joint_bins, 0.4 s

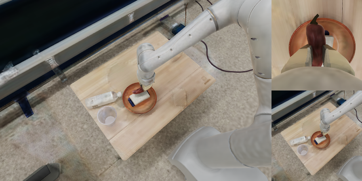R joints 15 43 42 91 -29 59 -18, 532 103 106, 0 0 -100, -99 13 0, 28. Camera 241 413 900, 35 -29 -89, -64 -77 0

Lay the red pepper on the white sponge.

137 130 129 126 126 128 138 0
